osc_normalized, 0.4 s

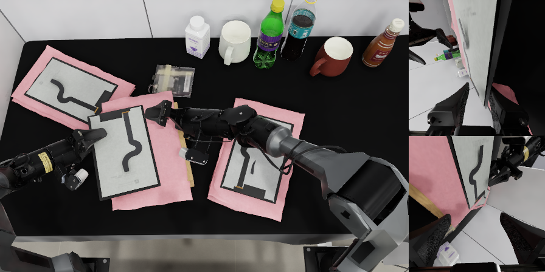R 331 84 145, 33 79 -51, -8 57 82, 99. L 316 255 87, 56 -70 -45, -10 48 -87, 37. Camera -11 -3 857, 39 0 -92, -4 -100 -1

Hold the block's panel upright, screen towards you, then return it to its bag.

[0.089, -0.301, 0.152, 0.025, -0.086, -0.084, -1.00, -0.013, 0.063, 0.021, 0.001, -0.005, -0.004, 0.52]
